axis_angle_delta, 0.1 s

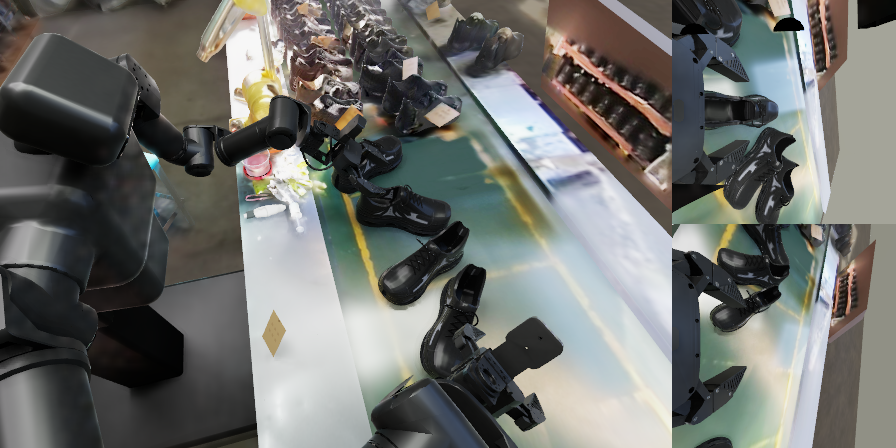R 622 -356 233, 64 20 -74, 30 -95 0, 107. L 595 181 136, 77 -30 -56, -36 -93 1, 108. Camera 303 -427 864, 13 56 -82, 97 -22 0

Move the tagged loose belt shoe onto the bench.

right position: 0.0 0.0 0.0; rotation: 0.38 -0.84 0.39 0.1; gripper: 10.8
left position: 0.8 0.1 0.4; rotation: 0.44 0.81 -0.39 1.3
